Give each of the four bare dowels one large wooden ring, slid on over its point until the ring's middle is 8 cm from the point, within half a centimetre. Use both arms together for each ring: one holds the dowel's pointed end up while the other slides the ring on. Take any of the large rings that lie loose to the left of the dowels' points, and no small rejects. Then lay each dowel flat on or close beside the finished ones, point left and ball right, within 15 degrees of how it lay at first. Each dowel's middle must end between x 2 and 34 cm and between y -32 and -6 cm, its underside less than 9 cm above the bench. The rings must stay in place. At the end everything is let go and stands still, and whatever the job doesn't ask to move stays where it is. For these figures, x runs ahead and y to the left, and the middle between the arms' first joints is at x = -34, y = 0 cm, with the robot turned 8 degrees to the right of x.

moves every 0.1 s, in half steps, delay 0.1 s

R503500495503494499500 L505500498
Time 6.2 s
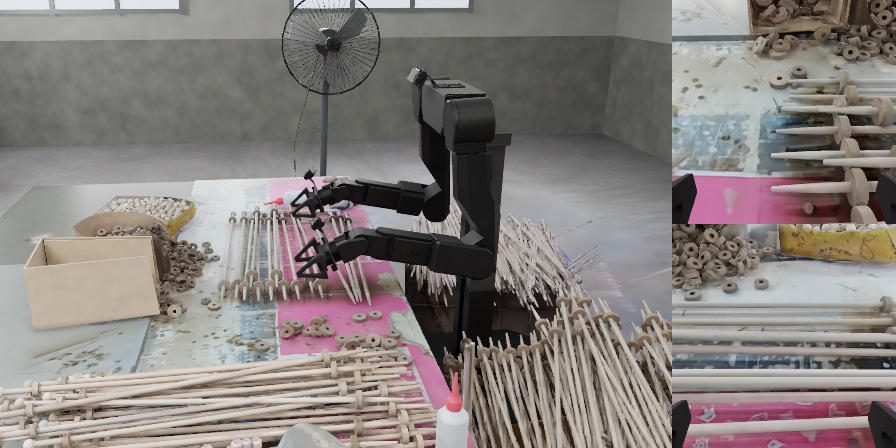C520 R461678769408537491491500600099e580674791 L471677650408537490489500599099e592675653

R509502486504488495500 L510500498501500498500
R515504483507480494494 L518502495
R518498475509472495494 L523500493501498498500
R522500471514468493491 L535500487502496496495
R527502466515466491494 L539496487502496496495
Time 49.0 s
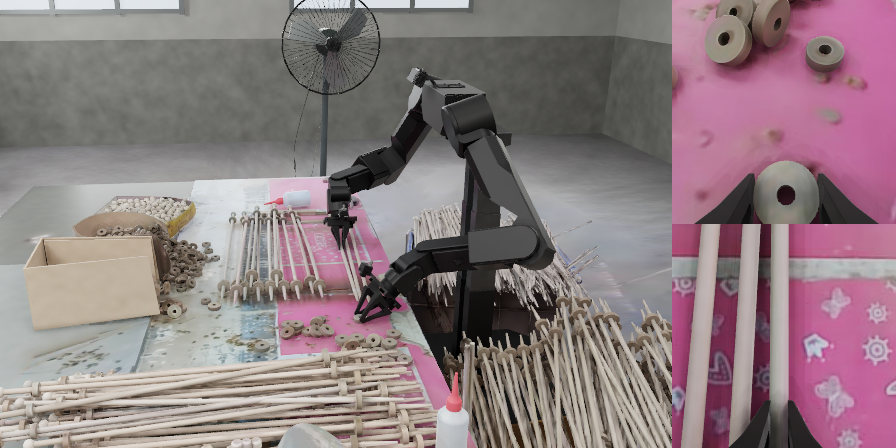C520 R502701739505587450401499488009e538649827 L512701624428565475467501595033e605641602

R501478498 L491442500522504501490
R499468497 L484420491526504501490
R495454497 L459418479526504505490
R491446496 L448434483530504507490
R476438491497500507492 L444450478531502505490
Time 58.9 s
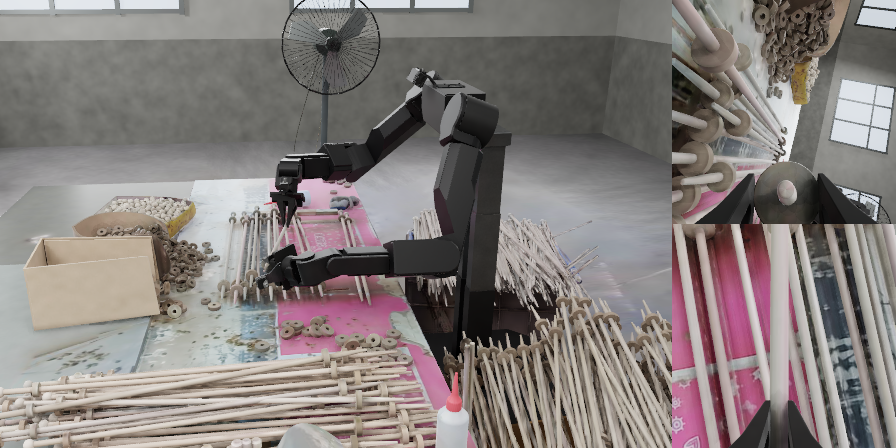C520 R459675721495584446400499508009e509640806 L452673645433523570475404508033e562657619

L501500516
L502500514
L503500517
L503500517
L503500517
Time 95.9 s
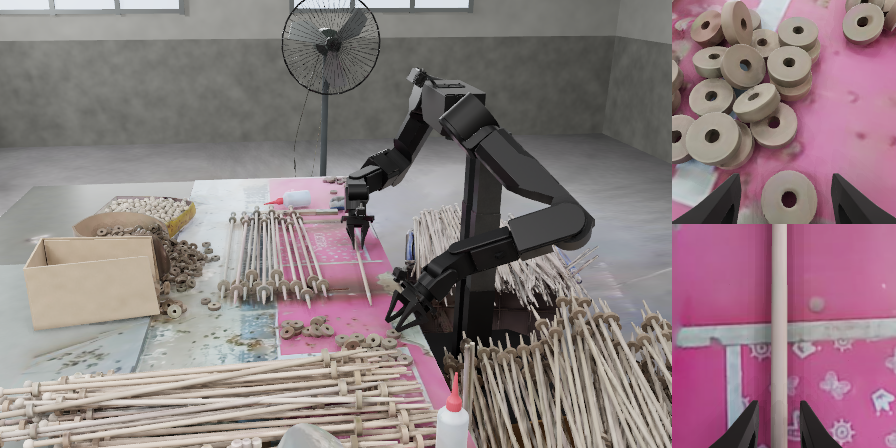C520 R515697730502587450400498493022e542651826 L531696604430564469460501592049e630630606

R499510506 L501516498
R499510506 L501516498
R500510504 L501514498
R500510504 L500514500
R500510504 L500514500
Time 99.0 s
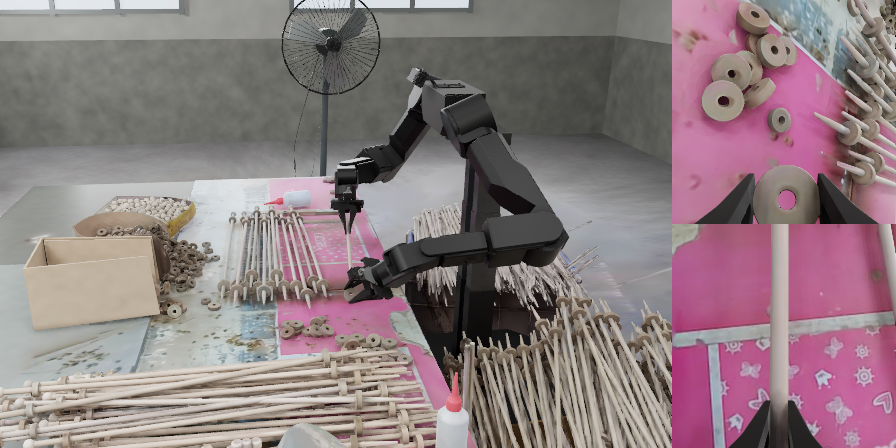C520 R506684731502586450400502499009e535647827 L503679613429562532470432566033e613633600

R422462477495506506492 L448498498533500500490
R425462476493504506492 L451504502536500499490
R423466480495504506492 L451504502538500500490
R422464477497504507492 L449506501538500500490
R423462476496504505492 L449508501536500499490
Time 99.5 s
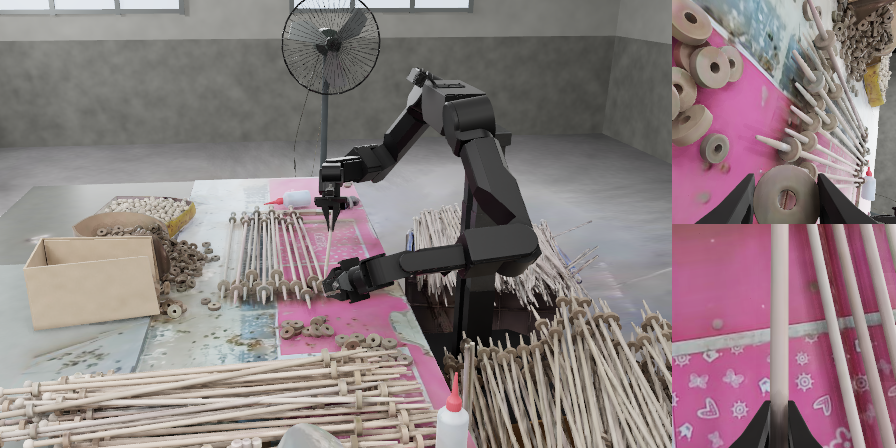C520 R492682729499586449400501504009e528645823 L490676616430547553473413541033e600641601

R428462475495504506492 L449510501536500499490
R430466479497504507492 L451508502538500500490
R453468483497502505492 L469510496522498499490e461532526
R457466483496502505492 L473512496519498498490e465530528
R460466482495500506492 L472504498524500500490
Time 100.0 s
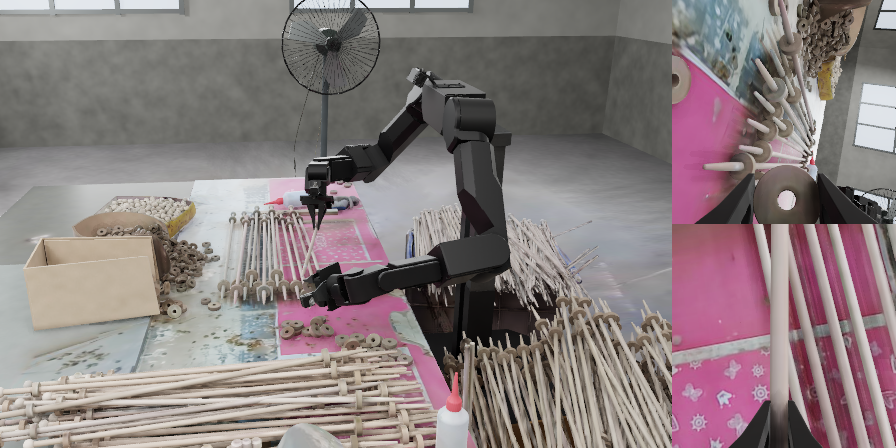C520 R482680727498586448400502507009e522644819 L479677619432531567474405517033e587648606

R458466481497500507492e466478489 L468496492522496501490
R465466481497500507492e469478490 L484500497509496500490
R472470485497498505492 L500508509e501520522
R477474487 L505506513e504524524
R478472485497500505492 L501496516505498503490
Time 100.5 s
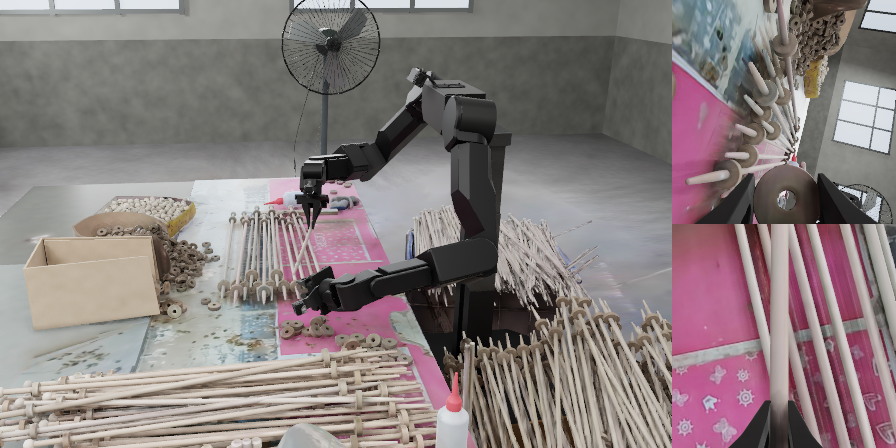C520 R478679727497585448400501509009e520642818 L475678621432525569473404507033e582652609

R479470484497498507492 L505492513
R480470482497498507492 L507496510
R477470483497498505492 L508498512
R479470484497498505492 L507500508
R479470484497498507492 L507500503
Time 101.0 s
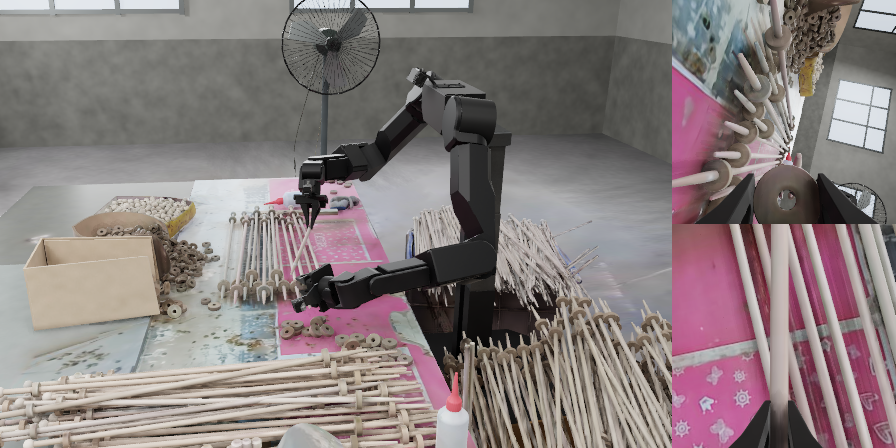C520 R477679727496585448400501510009e519642817 L475677624432523570474404506033e582655612

R483470484495496506492 L508500502
R483472484497498505492 L508500502
R483472485497498505492 L504500500
R489478486
R496490494
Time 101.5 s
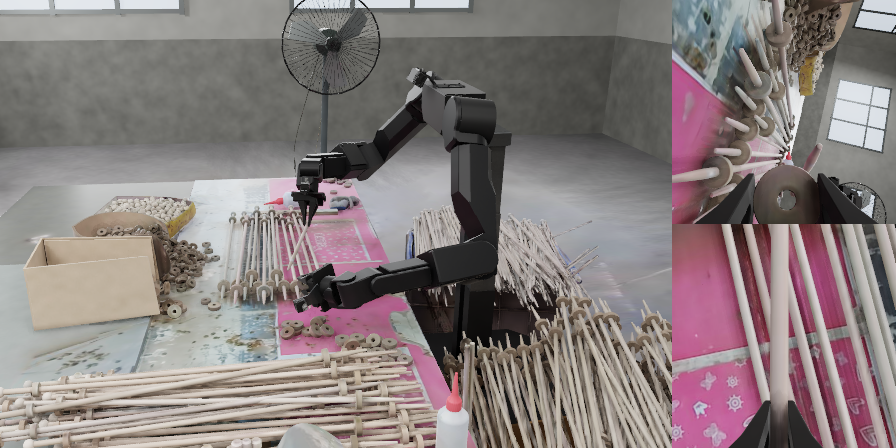C520 R475676725495585447400499509009e518641817 L476677625432523570474404506033e583655612

R499496497
R499496497
R499496497
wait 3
L474490503
L455482508
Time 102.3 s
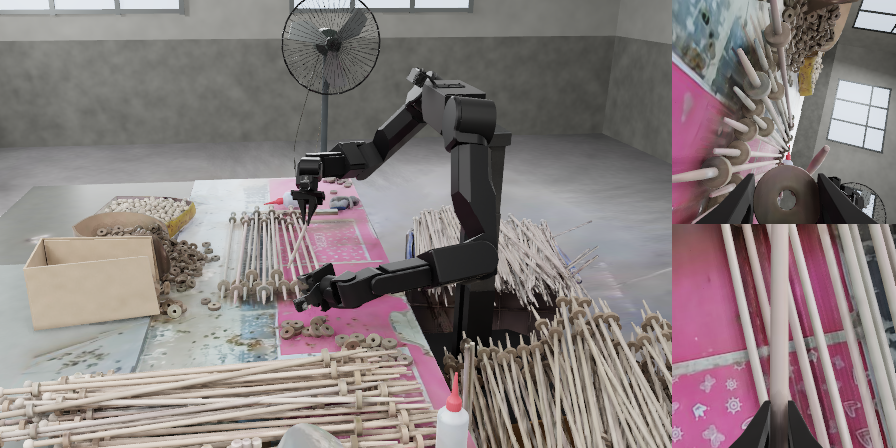C520 R475675725495584447400499508009e517641816 L475677625432523570473404506033e582655612

L448472507
L454480505
L466496502
L468498503
L475498502
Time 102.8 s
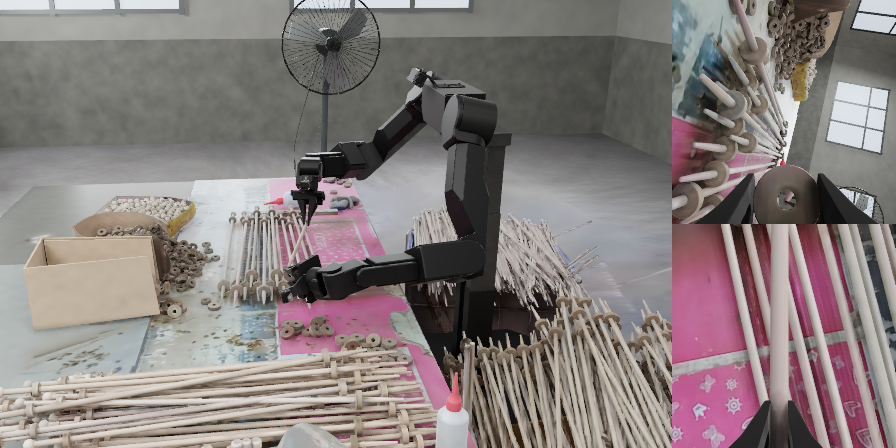C520 R475675725495584447400499508009e517641816 L467671626432522570475403506033e575654612

L486504507
L494508513
L496506518
L499504522
L501502522
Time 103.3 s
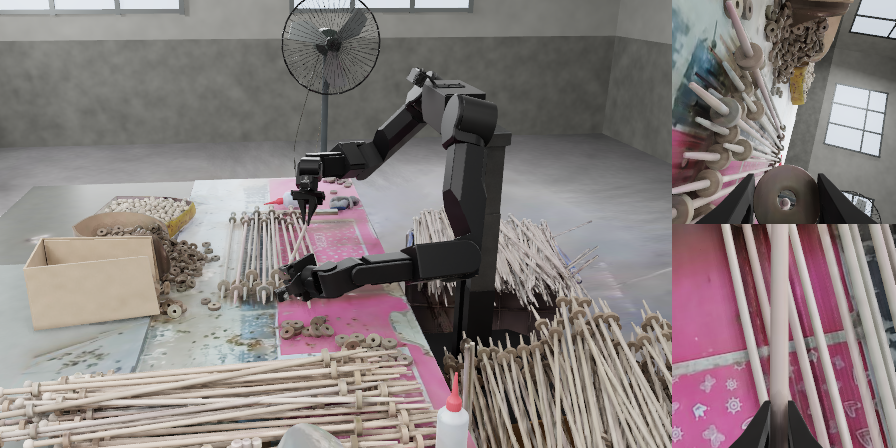C520 R475675725495584447400499508009e517641816 L464671627431522569474403505033e573655613

L503504523
L502506519
L500504513
L501504507
L501504507
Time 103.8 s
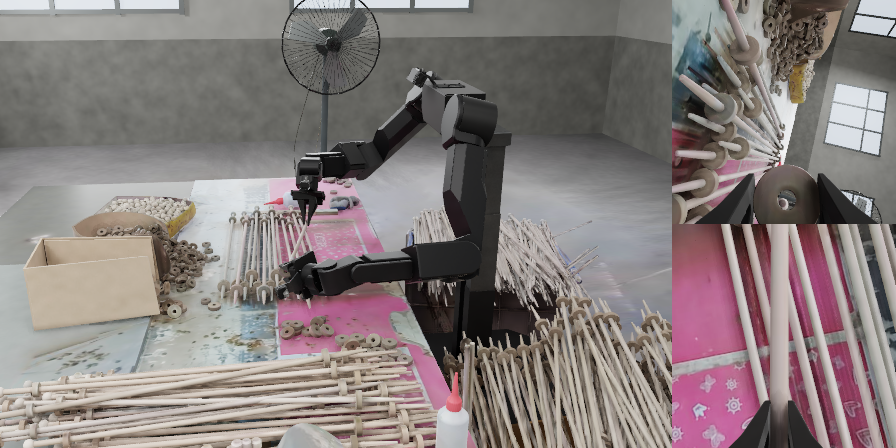C520 R475675725495584447400499508009e517641816 L464671630431522569475403505033e574656614

L501504507
L501504507
L500504504
hold
hold
hold
